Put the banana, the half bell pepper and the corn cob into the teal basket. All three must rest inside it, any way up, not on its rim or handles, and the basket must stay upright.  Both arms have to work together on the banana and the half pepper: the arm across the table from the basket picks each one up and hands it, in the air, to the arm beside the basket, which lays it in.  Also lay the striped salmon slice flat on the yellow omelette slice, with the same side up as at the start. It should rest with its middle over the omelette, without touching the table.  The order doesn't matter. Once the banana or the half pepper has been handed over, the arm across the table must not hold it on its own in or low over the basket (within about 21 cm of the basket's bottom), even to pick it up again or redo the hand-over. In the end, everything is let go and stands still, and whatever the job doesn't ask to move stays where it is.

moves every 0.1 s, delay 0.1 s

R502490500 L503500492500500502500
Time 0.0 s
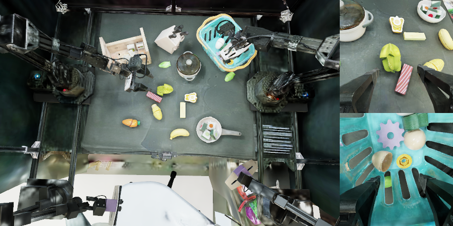C578 R574728365503599510584492553058 L483723331583553481491479403058

R504480501 L506500484501501505500
R505465502 L515497467501501509500
R505454505 L523493456501500511500
R506449505 L527492444501498514500
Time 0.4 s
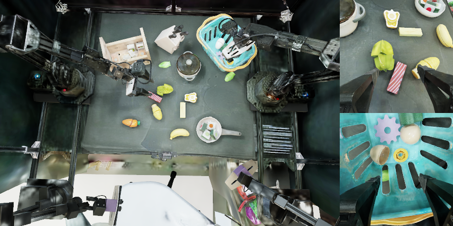C578 R576722364504600509584492553058 L484725323577561482493479402058

R507448505 L529492439500495517500
R505454505 L531491436499491519500
R504460504 L530491434498489520500
R501474504 L529491435497488520500
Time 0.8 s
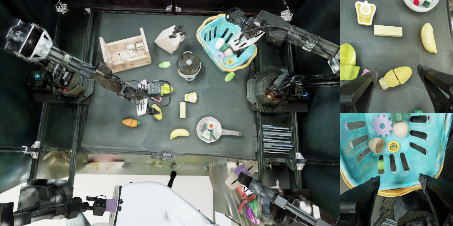C578 R580706365505600509584492553058 L493725299560579488507480402058

R499485503 L529491437496487520500
R498491503 L527499449497486520500
R498492503 L524508460498486520500
R498493503 L519510478499487516500
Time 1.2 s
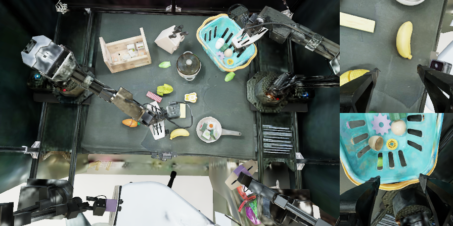C578 R580703365505600508584492553058 L500728280538592495528484405058

R497494504 L515509490499490512500
R498495503 L511500497499494505500
R499497501 L509493501499497501500
L508489502
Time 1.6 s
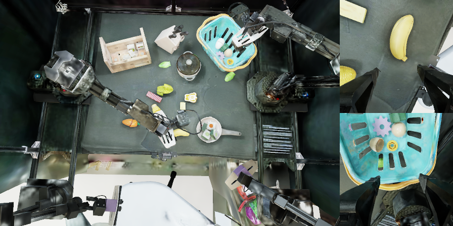C578 R579702366503599510584492553058 L502733277526596499537489408058

L509488503499499497500
L509487503499499497500
L509487503499499497500
L506490503
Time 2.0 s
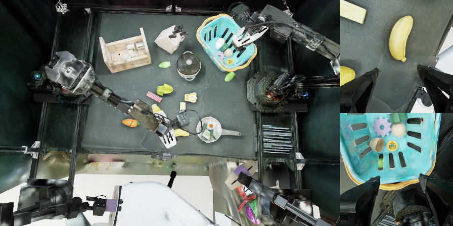C578 R579702366503599510584492553058 L503732277526596499538488408058

L505491502
L503492501
L501493499
L500495500
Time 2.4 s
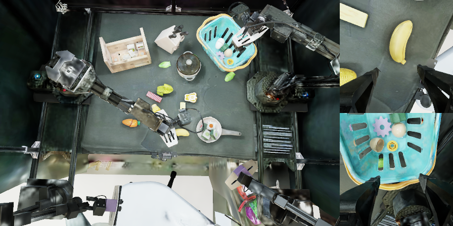C578 R579702366503599510584492553058 L504731277527596498538488408058

L500497500
hold
hold
hold
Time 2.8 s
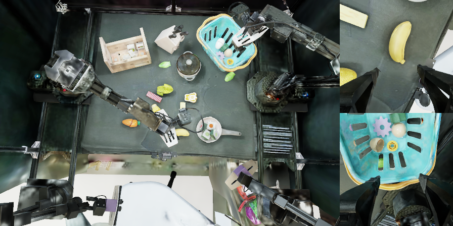C578 R579702366503599510584492553058 L504730277528596498538487408058

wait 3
L502508500
L506516500
L509531500
L513544501
L511544501
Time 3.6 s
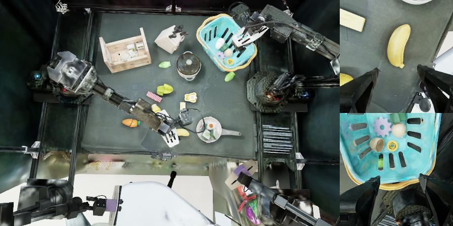C578 R579702366503599510584492553058 L506735277529596498538486409058

L510536502
L506524500
L502515500
L500510500
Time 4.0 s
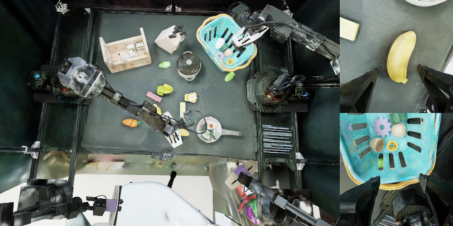C578 R579702366503599510584492553058 L509743277529596498538486409058

L499509500
L499509500
L499510500
R496497498500494502500 L499505500500501500460
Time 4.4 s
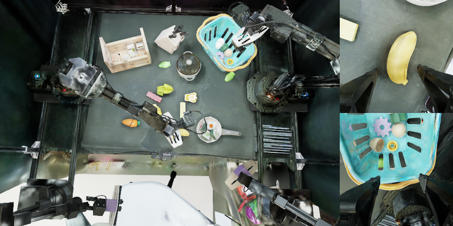C578 R579702366503599510584492553058 L509744277529596498538487409058

R492494496499489503500 L499501500500501500460
R483488491500478507500 L499500500500501500471
R475483487501469510500 L497501501500500501486
R469479483502462512500 L497500501500500501487
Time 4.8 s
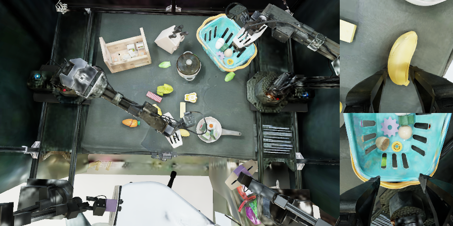C578 R575699364494599509570497572058 L510745277529596497537486408029

R465476482504458514500 L498499501500500500487
R464475481506457515500 L497489501500500501487
R463475480508457515500 L498479501
R464474480511458516500 L498457504500498499490
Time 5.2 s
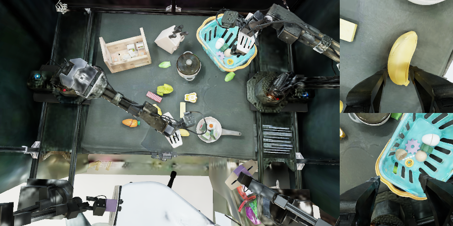C578 R563690359474596508523499597058 L508744277527596498538488408029

R463473479513459516500 L502436506499497496490
R463473480515460516500 L501425520496491490490
R464474479517460516500 L500425535493484485490
R464474479519461517500 L497432550491479482490
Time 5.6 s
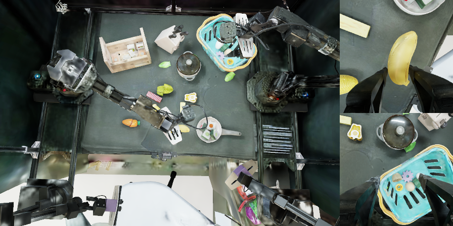C578 R551682353453588507474479594058 L508722283535594497545481413029

R464474479520463517500 L495440558489477481490
R463473479522465517500 L493445560488477480490
R463473478524466517500 L492447561486477479490
R464473478526467517500 L492449560485479479490
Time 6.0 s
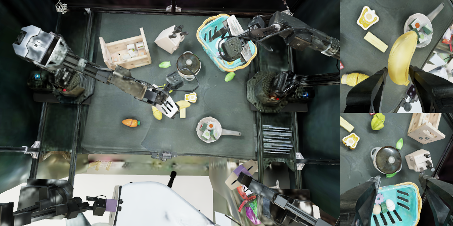C578 R538673347435576505443447563058 L508701303557582497560455434029

R465473478528468518500 L492450559484480480490
R463478480526473517500 L492453556483482481490
R461485482524477515500 L492456552482483482490
R466500487514487509500 L494468540485487486490
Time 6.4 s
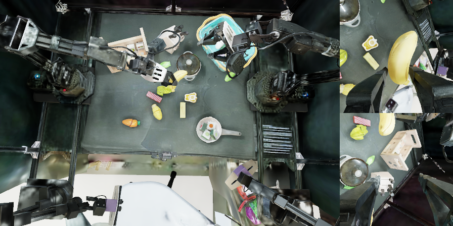C578 R526664341420560503441421517058 L506683324576565497559429461029

R471511493505495503500 L496478529489491490490
R483511496 L498492513494496496490
R492508498 L500500504
R497503497 L501504499
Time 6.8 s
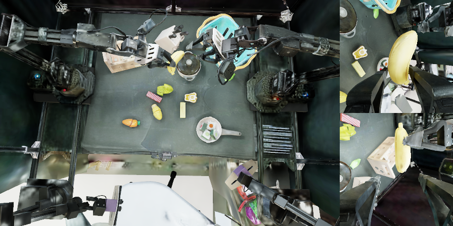C578 R519666340419558503442419510058 L505676331582557497555421473029

R497502497 L501505498
R497501497 L501505499
R498502497 L501505499
R499501497 L501505499
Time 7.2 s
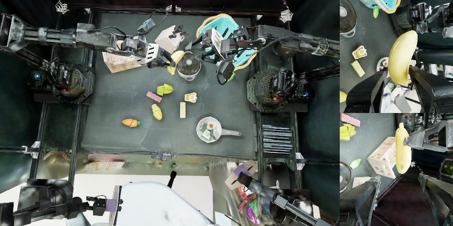C578 R519667340419558502442419510058 L505676331582557497555421473029

L501504499
L500503499
L500502499
L500502499
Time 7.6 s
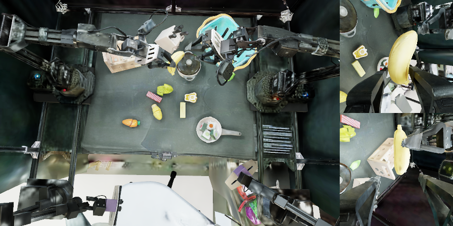C578 R519667339419558502443419511058 L505677331581558497555421473029

hold
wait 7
R492503499
R485505499
R474512499
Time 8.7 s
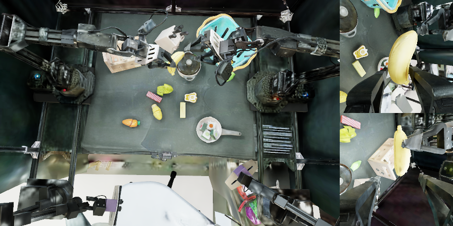C578 R517668339419559502442419511058 L505677331581558497555421473029

R467516499
R469515500
R475510501
R485502501
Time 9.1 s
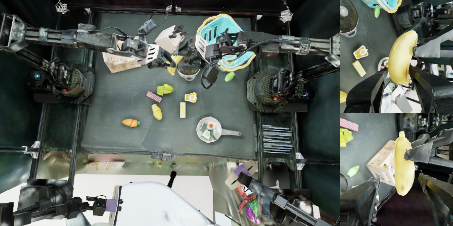C578 R508675339420559502441420511058 L505677331581558497555421473029

R493498500
R496494499
R498493499
R498494499500500502460
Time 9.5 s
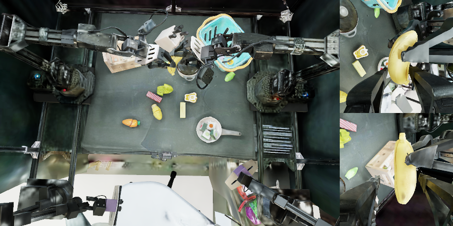C578 R505677339420559502441420511058 L505677331581558497555421473029

R499494500500500502460
R499495500500500502471
R501499500500500500486
R501499500500500500487
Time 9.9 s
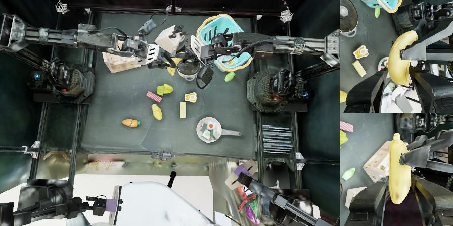C578 R505675339418558502443419511029 L505677331581558497555421473029

R501499500500500500487
R501498500500500500487
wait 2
L499499500500501500530
L499499500500500500530
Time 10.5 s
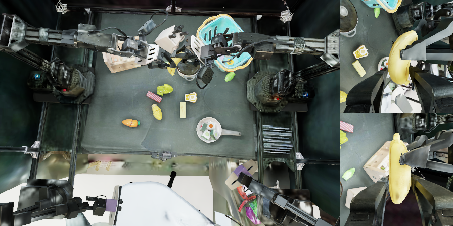C578 R505675339419558502443419511029 L505677331581558497555421473032

L499499501501500500521
L499499500501500499505
R508500501 L490493501
R517500501 L482488499
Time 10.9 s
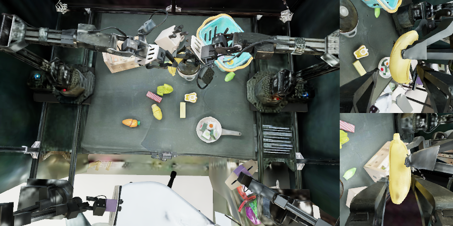C578 R506675339418558502443419511029 L504677331581558497555421473056

R534506508501500495490 L485501497510508505500
R547514516502499490490 L492520493521517511500
R554522531503498481490 L510545489530526516500
R556528541503498474490 L525558486533531518500
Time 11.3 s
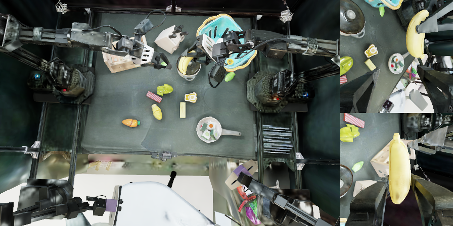C578 R517675341422563501438422508029 L500680330576564497556431453056

R556532546502497470490 L534565485532534519500
R555529546502496470490 L536565485530536518500
R554528546502496470490 L536565485528538518500
R554528545501495469490 L536564486526539518500
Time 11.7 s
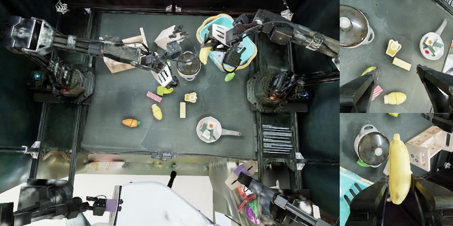C578 R539686358451587501413451501029 L512705325556583497531476408056

R554528545501495469490 L535562487520535516500
R555529546500495469490 L534560489516531513500
R551529542500495471490 L527547492509518507500
R547528539499495474490 L521534495503507503500
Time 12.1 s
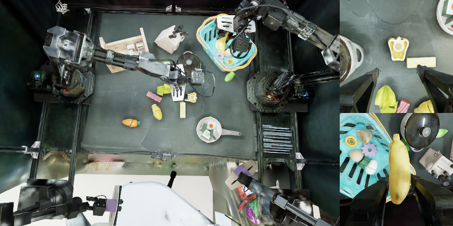C578 R556693371480598501402480495029 L521726322540591498497499400056

R531528525499496483490 L513514496
R518528514499498490490 L509502497
R508521504499499495490 L506495498
R506514500498499496490 L505495498
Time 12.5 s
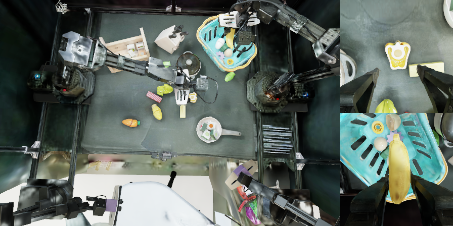C578 R565701379497600501400497492029 L524733321538593498494500400056

R505510498498499497490 L505494499
R505509498497499497490 L505494498
R505508499498499497490 L504496499
R505508498498499497490 L501498498
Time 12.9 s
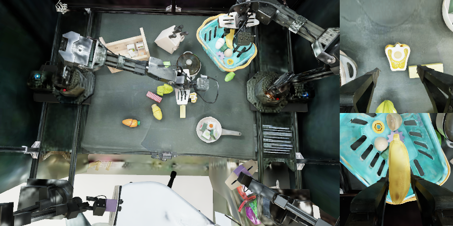C578 R565702379498600501400498491029 L525732321539592498494500400056

R504506498498499498490 L501498499
R503504499
R502502500
hold
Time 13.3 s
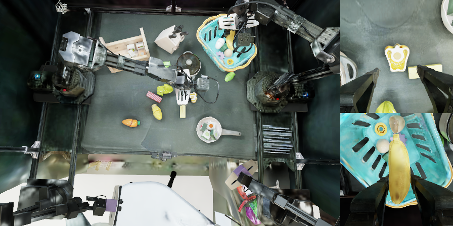C578 R566703379500600499400500490029 L525732321539592498493500400056

hold
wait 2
R499503501500506500490 L503506500
R499507501500511500490 L507514500
R498523502500514500490 L512528499
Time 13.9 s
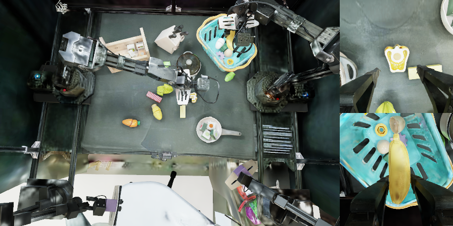C578 R566705379500600499400500496029 L526733321539592498493500400056

R497538502500513500490 L516537499
R498550502500509500490 L514535500
R498554501501504500490 L512529499
R499552499 L507516500
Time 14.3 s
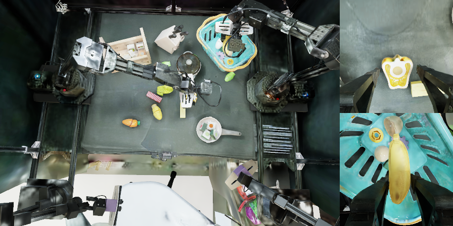C578 R566718380500600498400500508029 L530743320539592497493500400056

R499548499 L503508501
R499536499 L501503501
R498527499 L501502502
R498514499 L500502502
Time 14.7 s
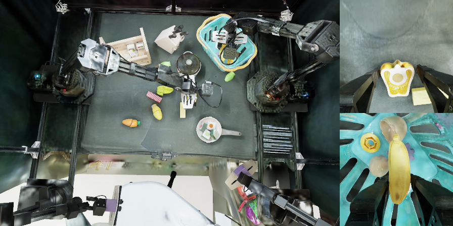C578 R566734380500600499400500509029 L532745320539592497493500400056

R498507499 L500503501
R498502498 L499500502500500500474
R498501498 L499498501500501499474
R498499498500500500514 L498499501500500500484
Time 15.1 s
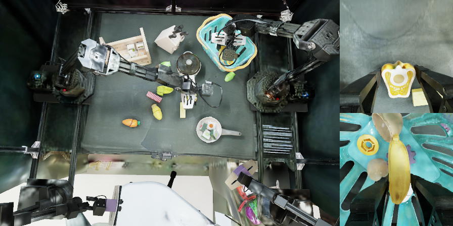C578 R566736380500600499400500509029 L532745320540592497493500400046

R498498498500500500514 L497499500500500500487
R499499498500500500510 L497500500500500501487
R498498500 L496500501500500501487
R499489500 L497489501
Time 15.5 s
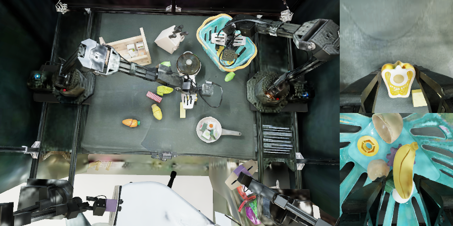C578 R566736379501600499400501509041 L532745319540592497493500400044

R499480500 L497479501
R497460501 L497456502500500499490
R496445503 L498435501500500496490
R488434495502499506500 L491420505500500490490
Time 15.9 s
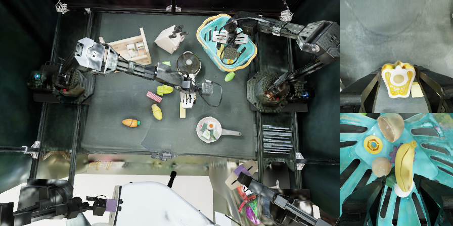C578 R567729379502600498400502509041 L530739320538593498493500400044

R481430486502499511500 L483417508500500486490
R470433474501499517500 L472420513500499483490
R464438466501499520500 L465426517500498482490
R458444460501498523517 L462431519500498481490
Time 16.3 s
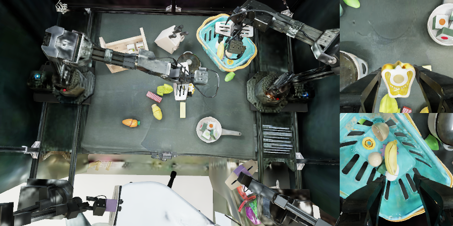C578 R560707373489599499401489508041 L524712322552585497493500400044

R455447457502498525517 L461432520500498480490
R454450456501499526509 L462438518499498481490
R453450455501498527500 L464443518500498482490
R453451455501498527500 L472458515500498487490
